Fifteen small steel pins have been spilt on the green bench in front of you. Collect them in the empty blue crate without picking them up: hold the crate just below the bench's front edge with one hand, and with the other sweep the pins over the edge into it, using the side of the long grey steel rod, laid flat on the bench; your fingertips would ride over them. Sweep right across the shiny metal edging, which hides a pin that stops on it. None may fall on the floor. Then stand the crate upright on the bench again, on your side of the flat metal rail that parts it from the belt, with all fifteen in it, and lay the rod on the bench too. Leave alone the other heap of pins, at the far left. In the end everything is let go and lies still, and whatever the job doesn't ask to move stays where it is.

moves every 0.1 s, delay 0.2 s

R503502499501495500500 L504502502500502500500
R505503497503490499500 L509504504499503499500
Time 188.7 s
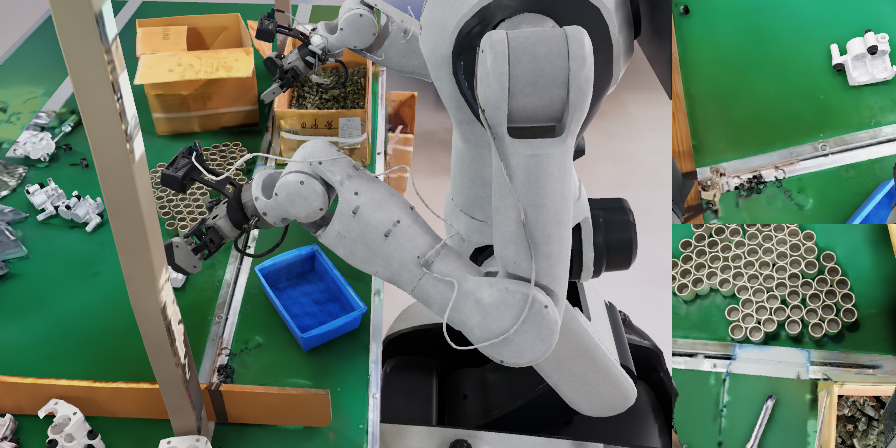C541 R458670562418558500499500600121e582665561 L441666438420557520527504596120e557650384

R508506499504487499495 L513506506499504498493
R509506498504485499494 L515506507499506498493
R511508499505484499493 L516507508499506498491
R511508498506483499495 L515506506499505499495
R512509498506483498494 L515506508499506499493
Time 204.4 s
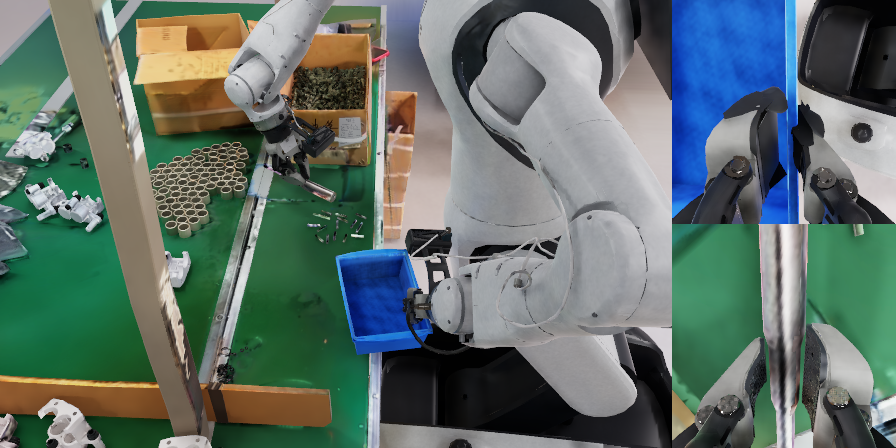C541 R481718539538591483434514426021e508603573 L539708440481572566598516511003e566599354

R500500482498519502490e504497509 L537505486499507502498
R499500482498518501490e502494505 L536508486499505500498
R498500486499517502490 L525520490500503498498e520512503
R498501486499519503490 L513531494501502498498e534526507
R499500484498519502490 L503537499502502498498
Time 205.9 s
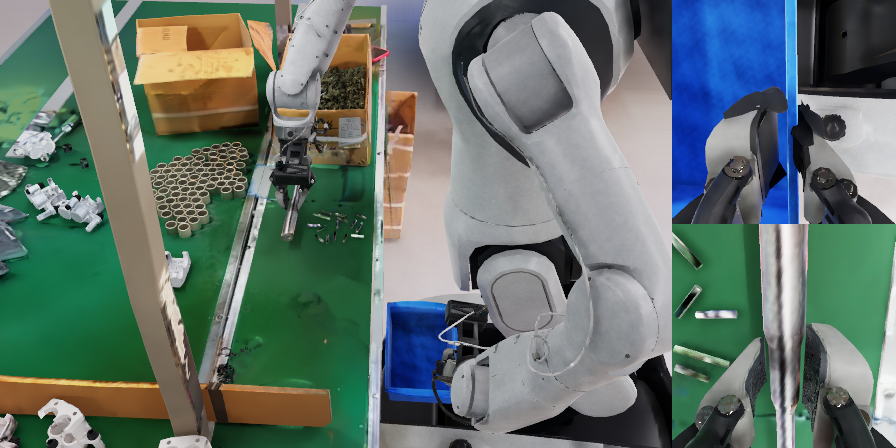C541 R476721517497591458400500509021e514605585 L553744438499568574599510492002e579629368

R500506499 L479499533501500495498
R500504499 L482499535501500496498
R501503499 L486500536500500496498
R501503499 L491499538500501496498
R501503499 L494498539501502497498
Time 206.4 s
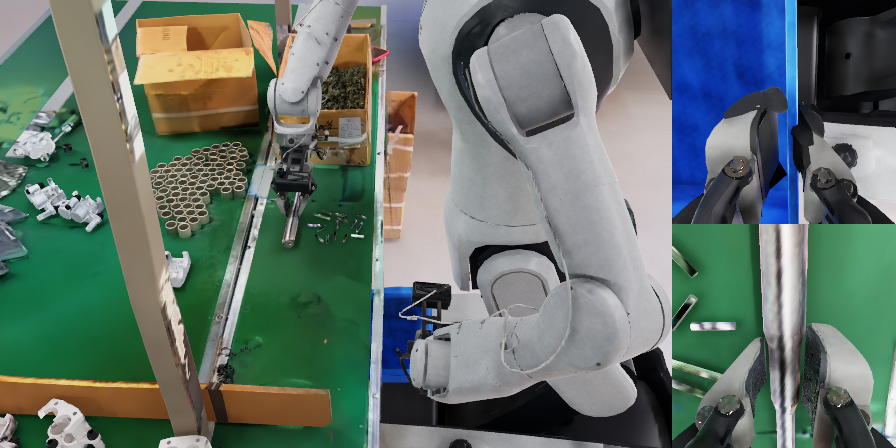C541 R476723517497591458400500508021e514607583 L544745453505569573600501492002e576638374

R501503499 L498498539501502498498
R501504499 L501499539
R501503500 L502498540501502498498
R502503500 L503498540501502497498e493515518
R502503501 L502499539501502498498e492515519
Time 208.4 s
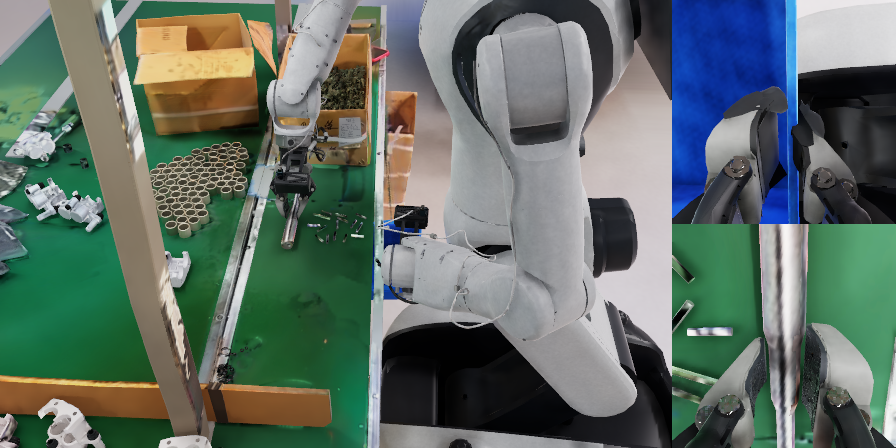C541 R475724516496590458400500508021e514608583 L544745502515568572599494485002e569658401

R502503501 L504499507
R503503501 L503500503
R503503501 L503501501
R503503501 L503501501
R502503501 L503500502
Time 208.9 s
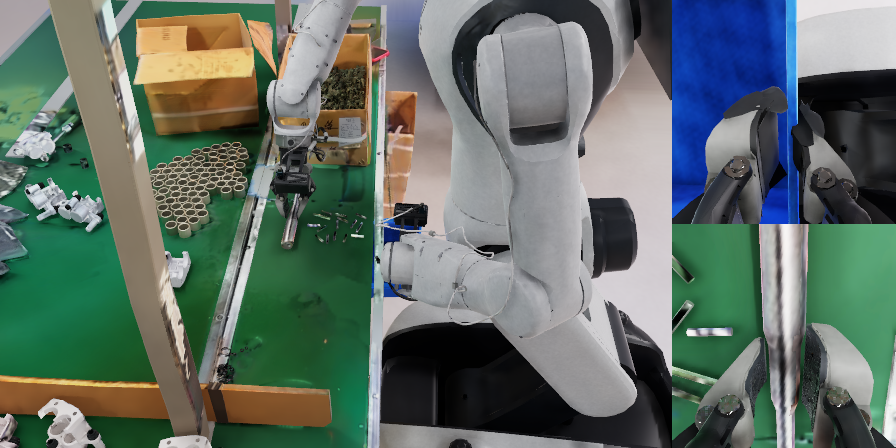C541 R475724516496590458400500508021e514608583 L544745504516568572599493485002e569658402

R502503501 L502500502
R503503501
R503503501
R503503501
R503503501
R503503501
R503503501
R506502502
R510502503
R514502504
R515502505
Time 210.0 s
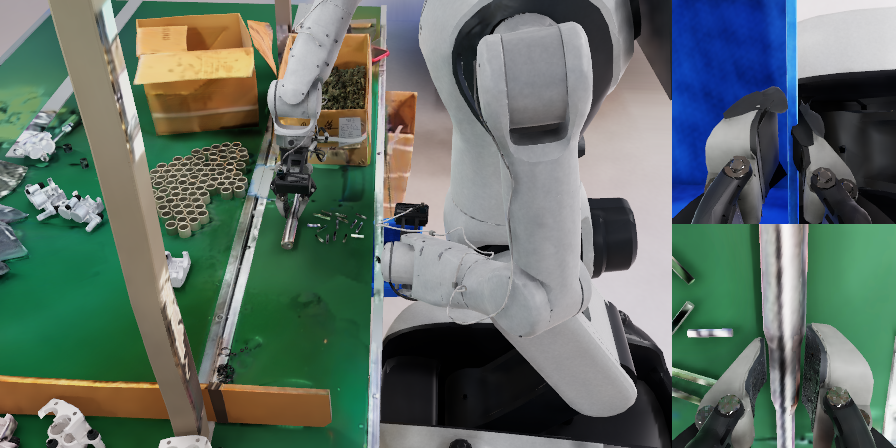C541 R477724516496590457400500508021e514607584 L545745505516568572599493485002e569658403

R516501504
R518501503
R519501501
R519501500
R519501500
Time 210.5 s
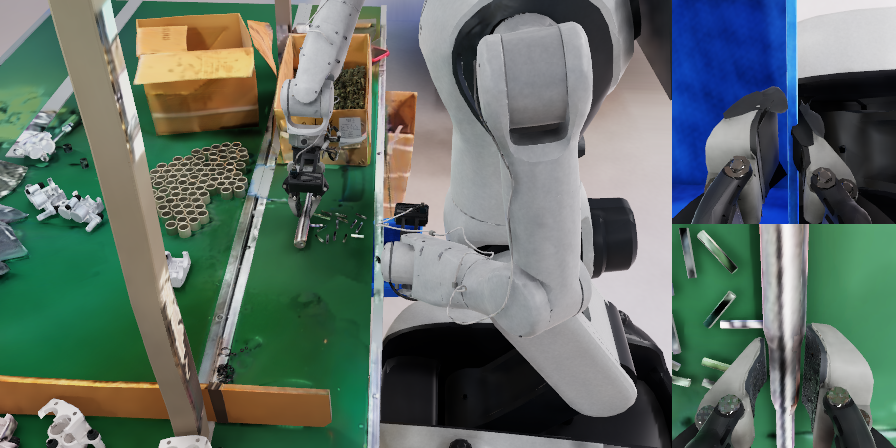C541 R484724517496591458400500508021e516607587 L545745505516568572599493485002e569658403

R519501500
R519501500
R519501500e508504509
R519501500e508505509
R519501499
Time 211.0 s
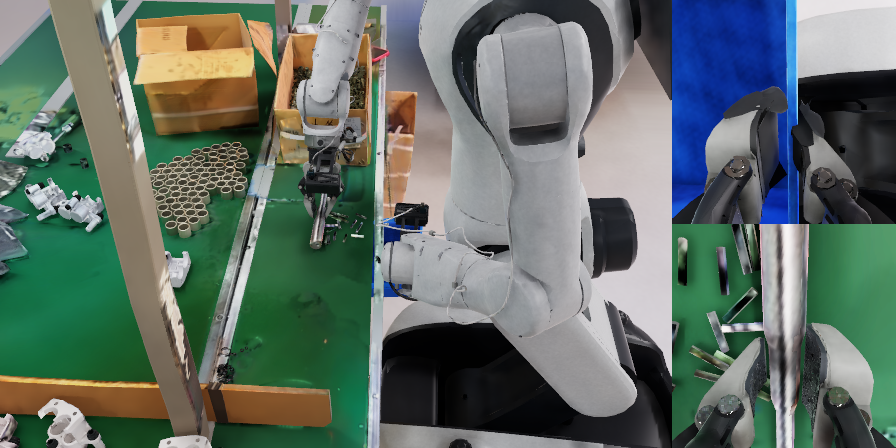C541 R492724516496591458400499508021e518607590 L545745505516568572599493485002e569658403

R520501498
R520501499
R520501499
R520501499
R520501499
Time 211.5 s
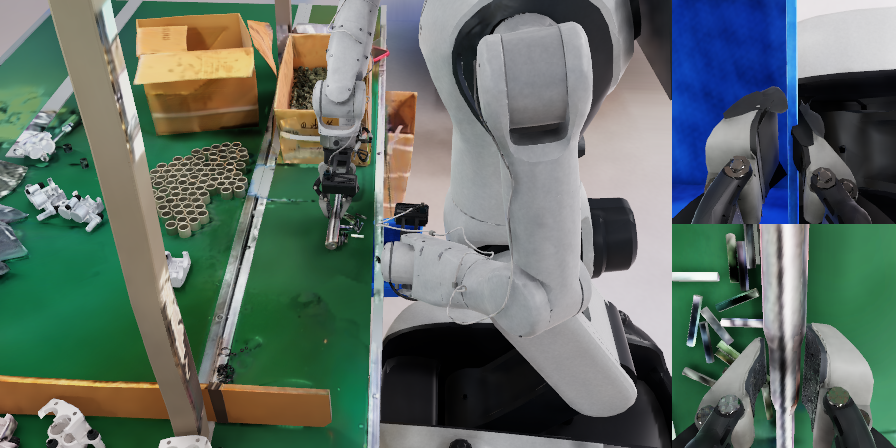C541 R500724516496591458400499508021e521608593 L545745505516568572599493485002e569658403

R520501499
R520501499
R521501499
R521501499e508506507
R521501499e509506507
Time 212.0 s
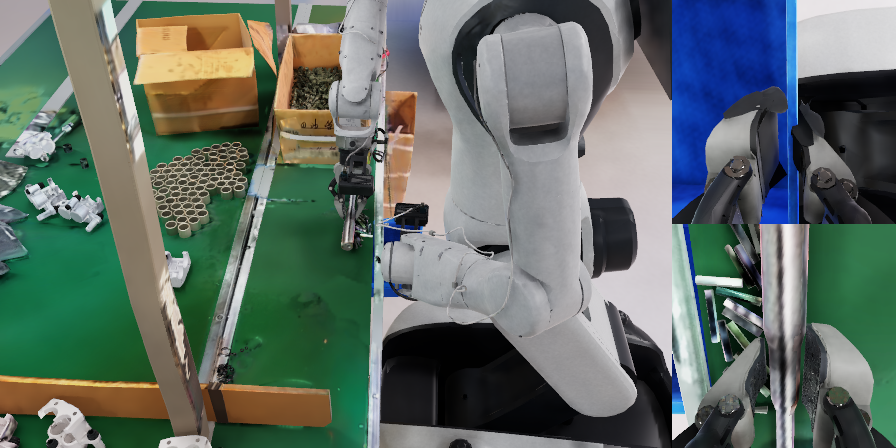C541 R508724515496591458400499508021e523609595 L545745505516568572599493485002e569658403

R520501499
R521501499
R521501499
R521501499
R514501499
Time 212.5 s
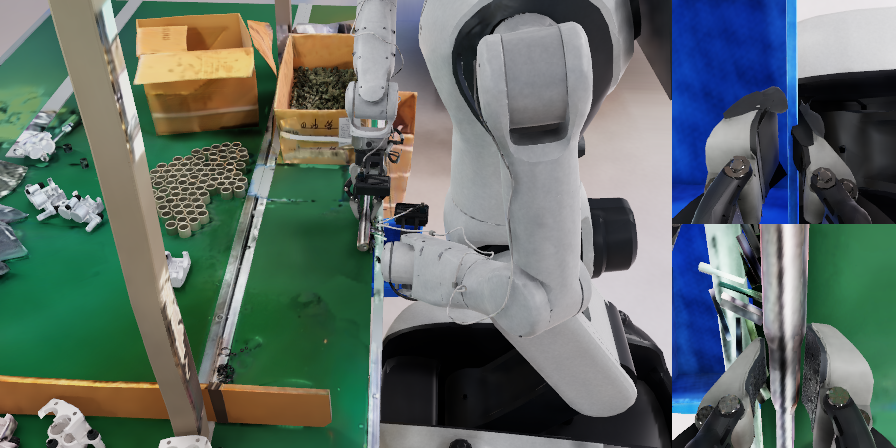C541 R516724514496591458400499508021e526610597 L545745505516568572599493485002e569658403

R513501500
R512500500
R514500500
R509501500
R508501499
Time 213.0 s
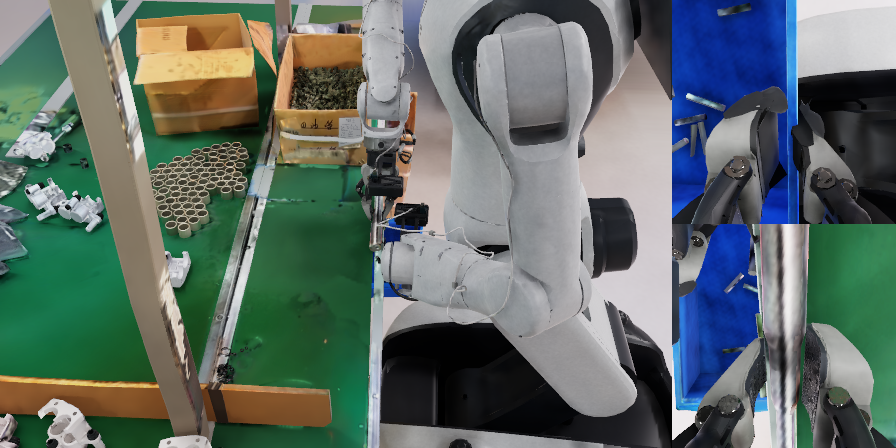C541 R522724514497591458400500508021e527611597 L545745505516568572599493485002e569658403

R508500499
R510500499
R510500500
R507500500
R505500500
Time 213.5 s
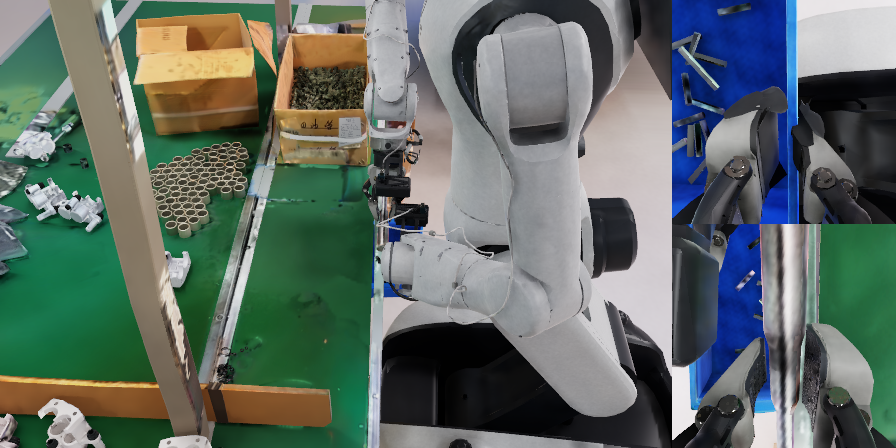C541 R525724514496591458400500508021e527612598 L545745505516568572599493485002e569658403

R502500500e504503502
hold
hold
hold
hold
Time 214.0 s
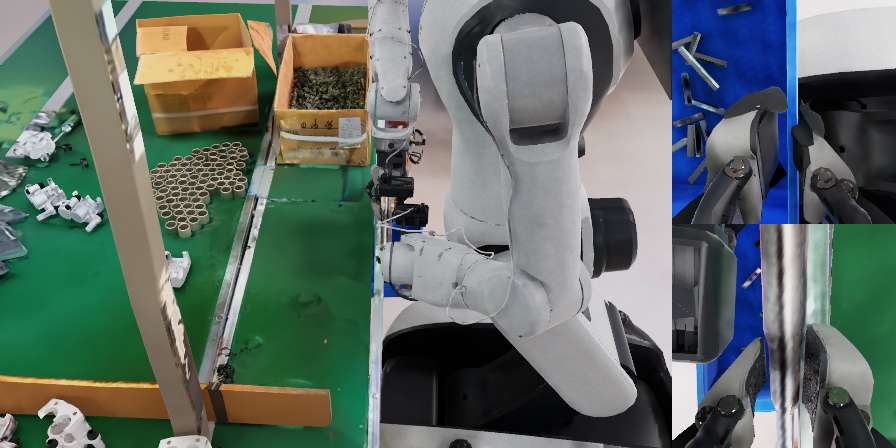C541 R526724514497591458400500508021e529612599 L545745505516568572599493485002e569658403

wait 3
R494492502
R487483505
R476485505 L499500488
R470492504 L498500476
R469498504 L497502464499499501498
R469499503 L497502461499498502498
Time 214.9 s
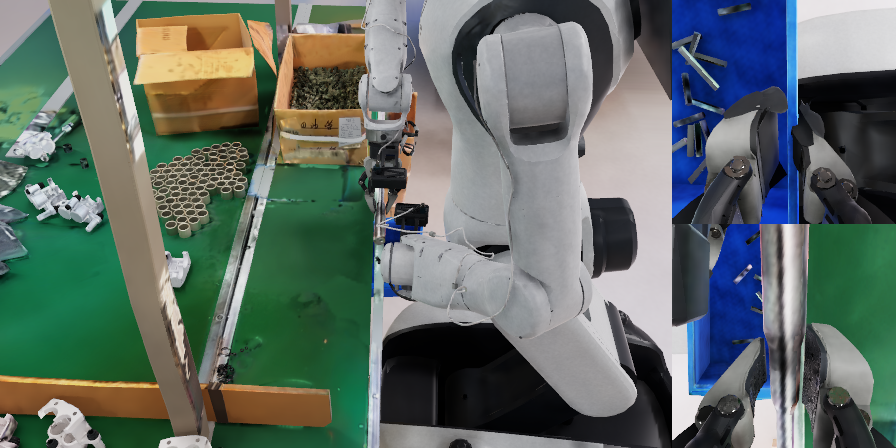C541 R520720515498591458400501508021e529609600 L544744501516567572599493484002e569657399

R469500503 L497501461
R469500503e498502498 L498502461500498501498e498485472
R474502502e498504498 L497501462
R479505502 L499502461499499502498
R489508501 L499501462499498502498
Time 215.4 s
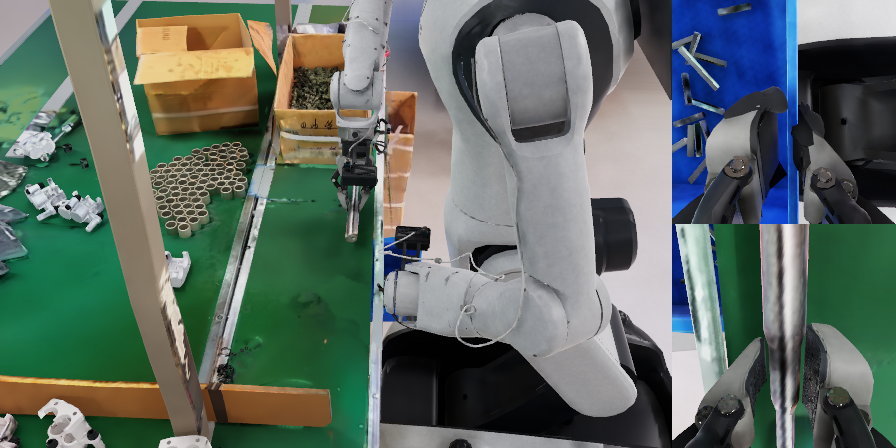C541 R506720517497591458400500508021e527608598 L543745483513567573599495487002e569651387

R495509500 L499501461
R500507499 L499502461499498501498
R500504500 L498501461499497502498
R499502500 L501501461499498502498
R499503500 L504501461500499502498
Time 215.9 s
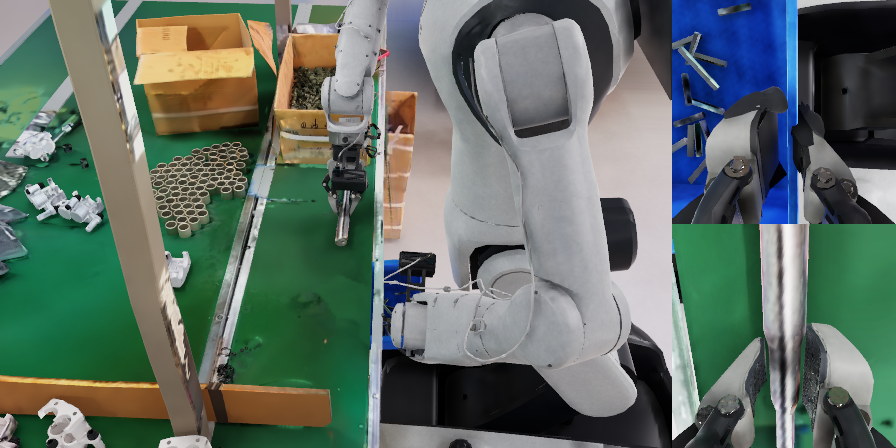C541 R503723517497591458400500508021e526610597 L542745465508567573600498491002e570643377

R500503500 L508502462500499504498
R500503500 L512503460498499504498
L518502463498499504498
L519501465499500505498
L522501466500500505498
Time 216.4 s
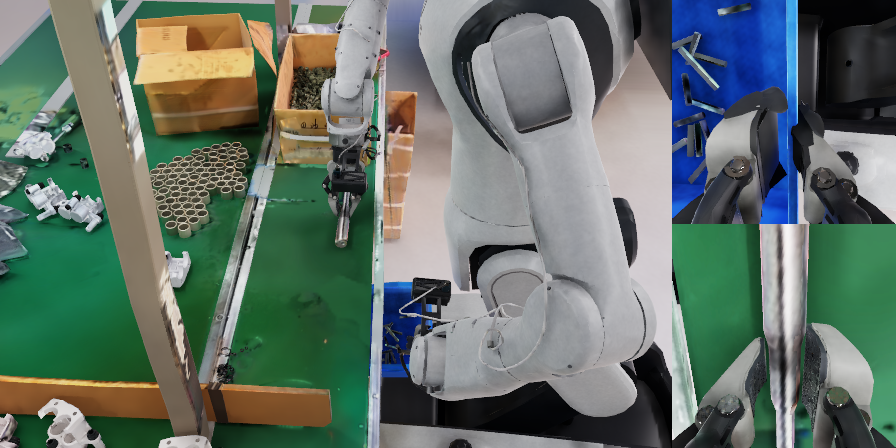C541 R503724517497591458400500508021e525610596 L546744449501567574600505493002e571634369

L522501465499500505498
L520492470498500504498
L516481476497499504498
L508471487498498503498
L504466495498498501498
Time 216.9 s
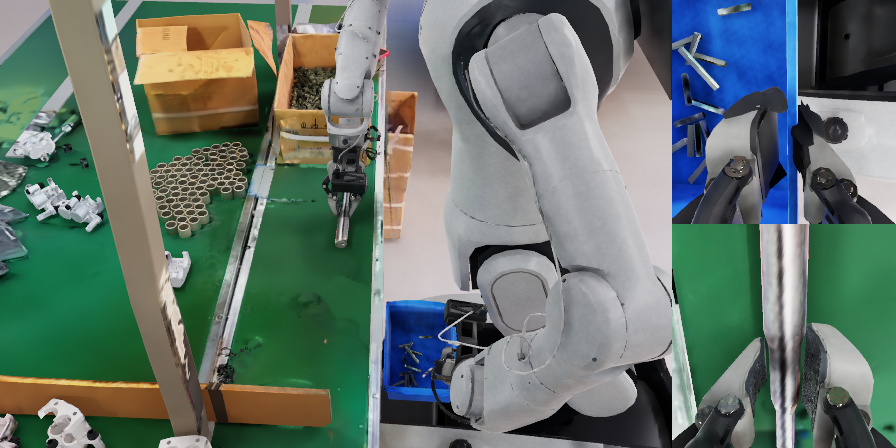C541 R503724517497591458400500508021e525610596 L555740435494568573599515494002e573623363

L501464498497498501498
L501463499497498502498
L502464499498498502498
L502464499498498501498
L499465499497498501498
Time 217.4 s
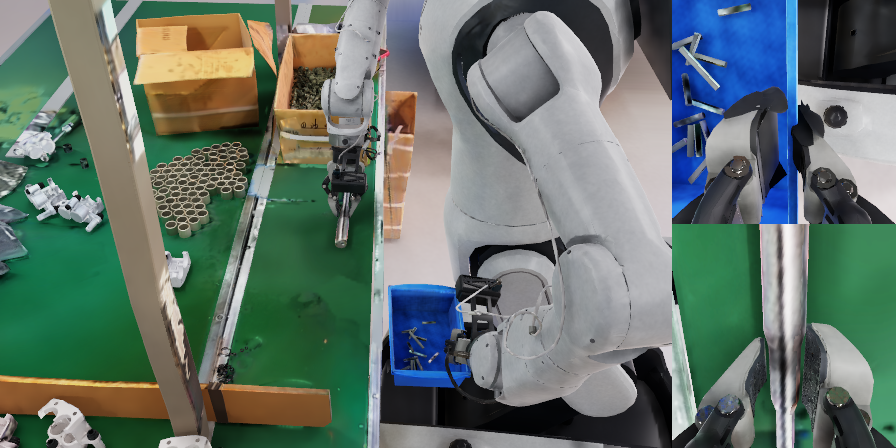C541 R503724517497591458400500508021e525610596 L555723434488570570598518499002e566607356

L495465501
L483476502
L473487502499502500498
L464496502
L462499503499502500498
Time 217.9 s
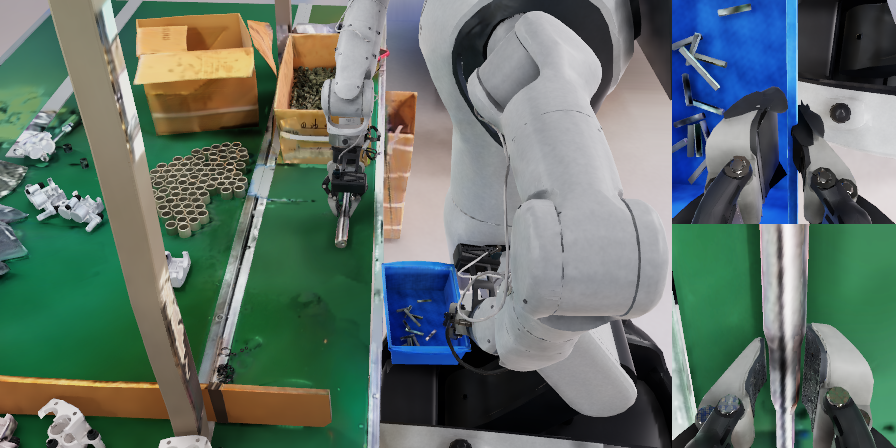C541 R503724517497591458400500508021e525610596 L550710434487572568599517501002e554595353

L460501502499502500498
L459502501500502501498
L459502501500502501498
L459502502
L457501502500501501498
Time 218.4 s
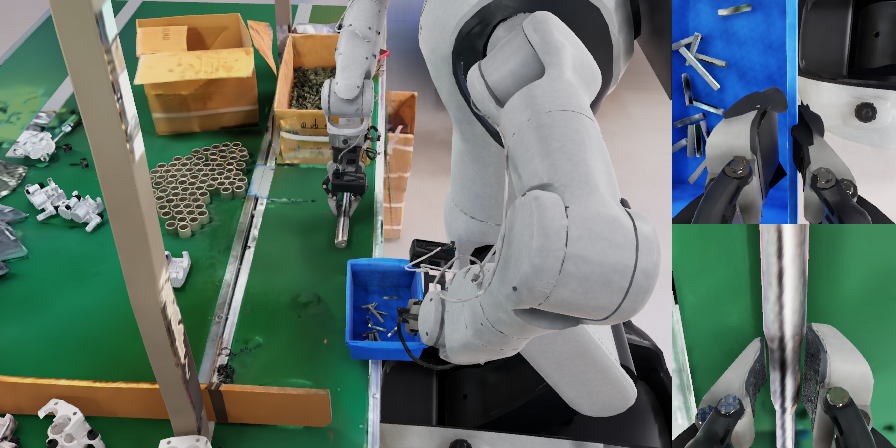C541 R503724517497591458400500508021e525610596 L533710436492573568599514496002e553597353

L458502501499501501498
L459501500499501502498
L465501501
L471501500500501501498
L478504499
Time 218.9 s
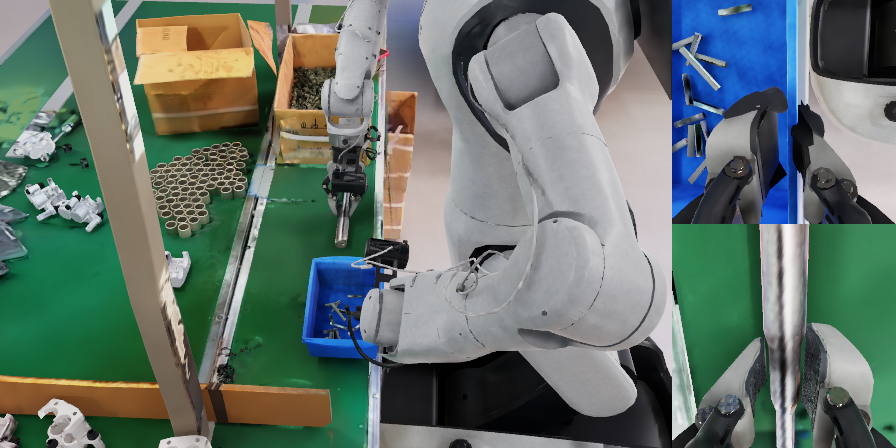C541 R503724517497591458400500508021e525610596 L516711437494573568599514494002e557607355

L482506499
L488507500
L490505500
L494503499
L497505498
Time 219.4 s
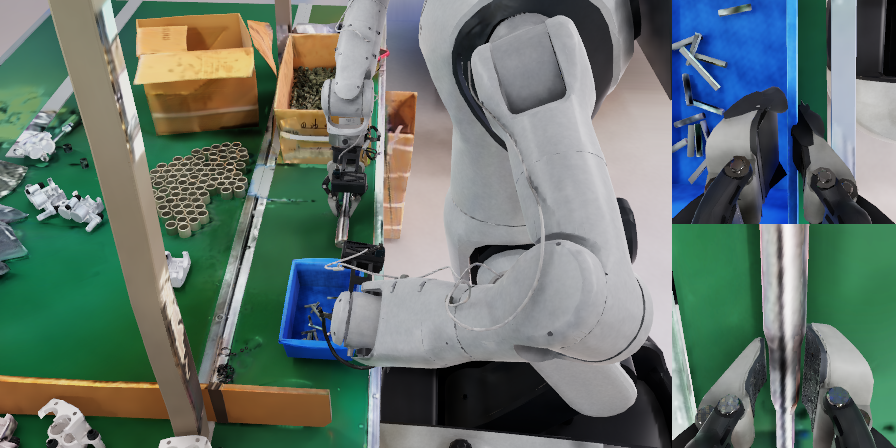C541 R503724517497591458400500508021e525610596 L509713438495573568599514493002e559614357

L499507498
L499508498
L498508499
L499506499
L499502499
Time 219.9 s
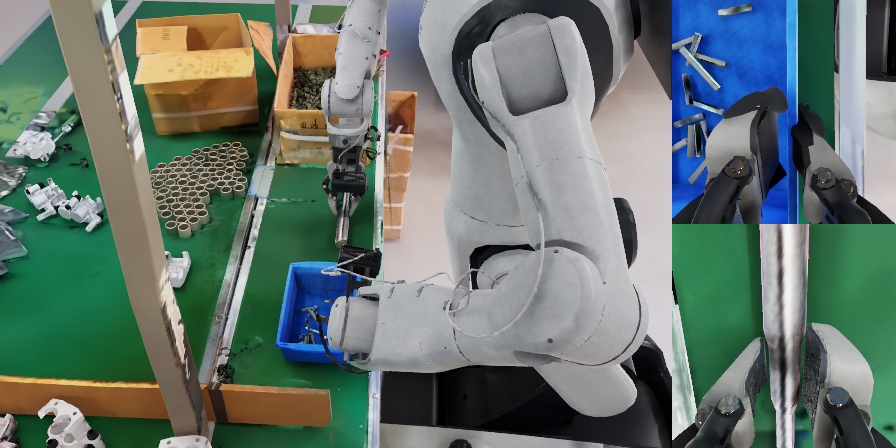C541 R503724517497591458400500508021e525610596 L508716438494573568599514493002e559617358

L500501498
L500502498
L499502498
L499501498
L500501498
L500501498
L499501498
R500500500500500500528 L499501498499500500532
R500500500500500500528 L500501498499500500532
R500500500500500500523 L500501499500500500524
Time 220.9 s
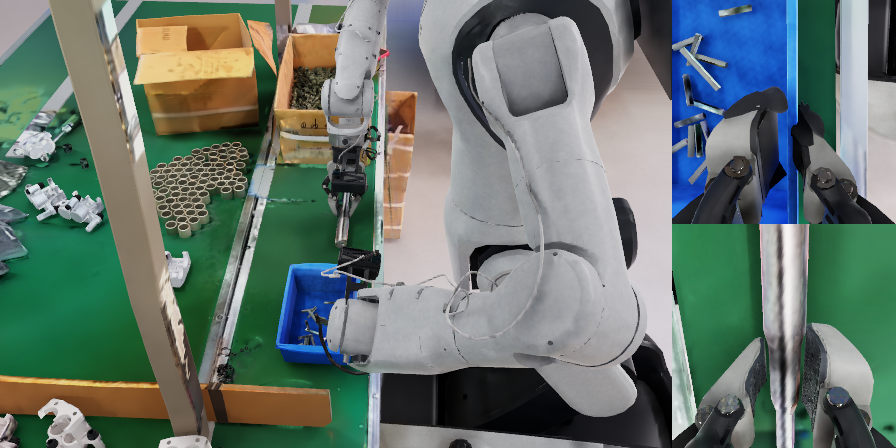C541 R503724517497591458400500508023e525610596 L508716437494573568599514493009e559618358

R500500500500500500507 L500500500500500500505
hold
hold
hold
R500490500500500500507 L500488500
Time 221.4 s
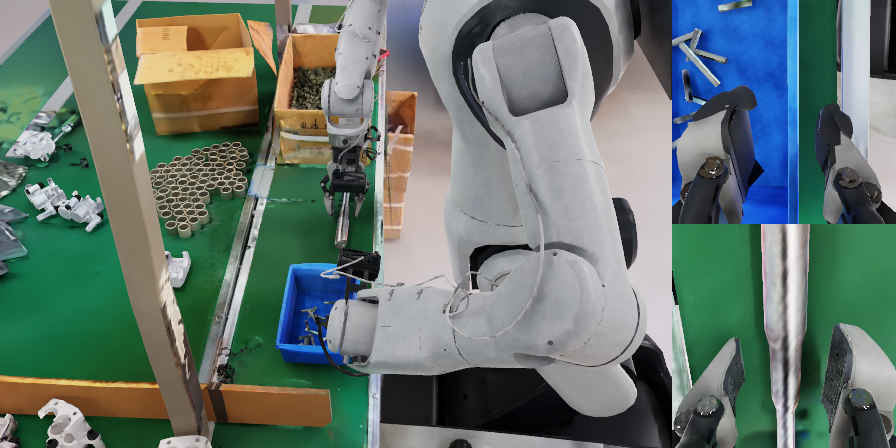C541 R503724517497591458400500508047e526609597 L508717437494573568599514493033e559616357

R500480500500500500507 L500477500
R499466501500500500517 L497464502499497501518
R498457501500500500513 L495456505499493502518
R497453500500500501520 L495452510500490503540
R497454499500500501514e518484516 L496454511499488503531
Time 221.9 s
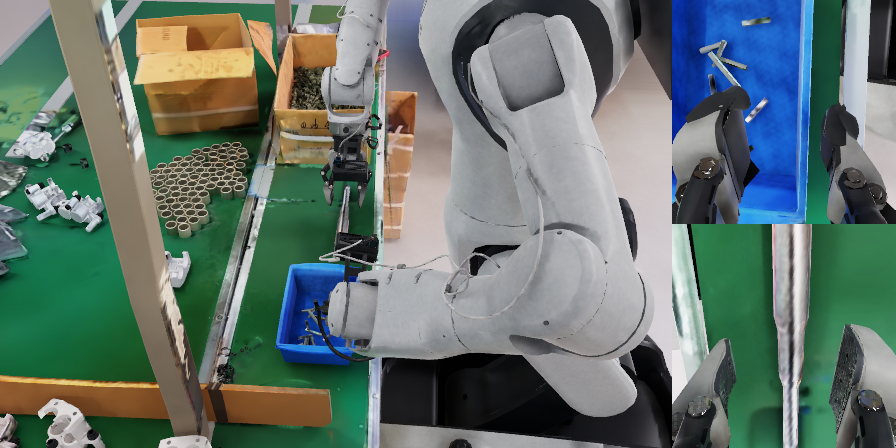C541 R504713517498591458400501508064e528605600 L506703438488573568599516501049e553603356

R497463499499500501515e517490513 L501465510499491501535
R497471499499501501508 L504474508498495500519
R499485501500501500505 L502486504499497500510
R499494500 L500494502
hold
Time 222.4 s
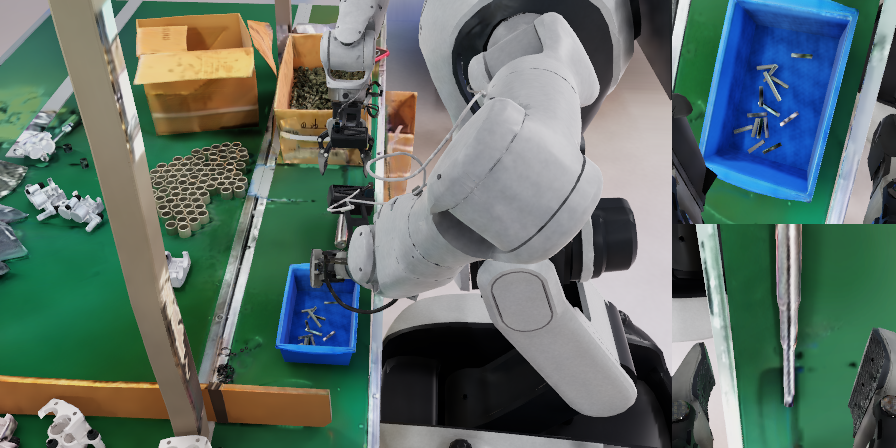C541 R503696517497591458400500508083e534598605 L503687443475573564597519516095e537578357

hold
hold
hold
hold
hold
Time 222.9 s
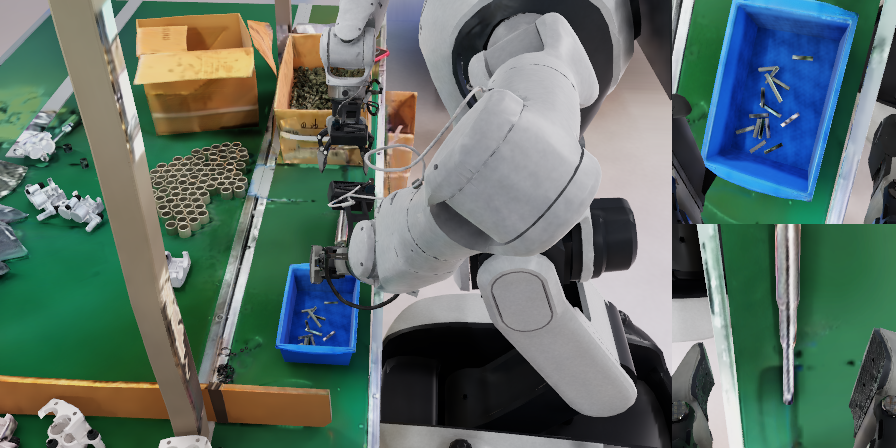C541 R503696517497591458400501508083e534598605 L503686442475573564597519517095e536576358

hold
hold
hold
hold
hold
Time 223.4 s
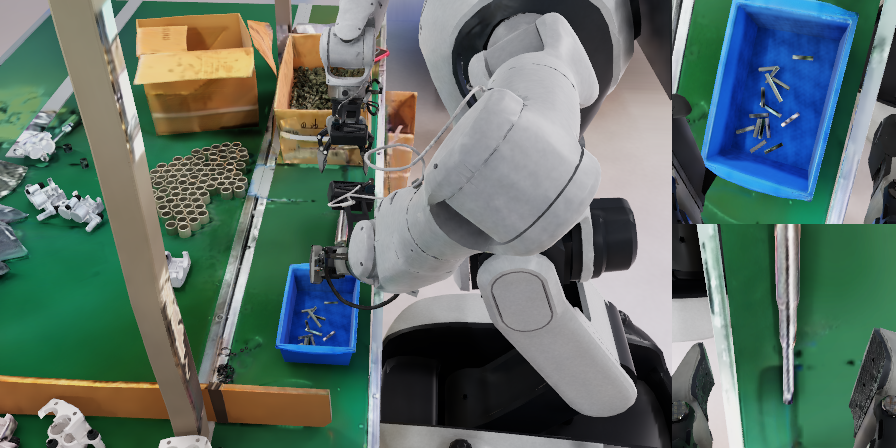C541 R503696517497591458400501508083e534598605 L503686442475573564597519516095e536576358

hold
hold
hold
hold
hold
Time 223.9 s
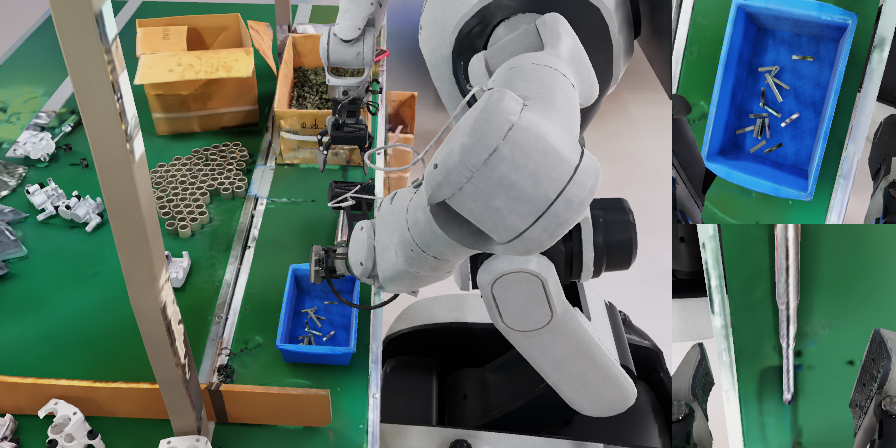C541 R503696517497591458400501508083e534598605 L503686442475573564597519516095e536576358

done
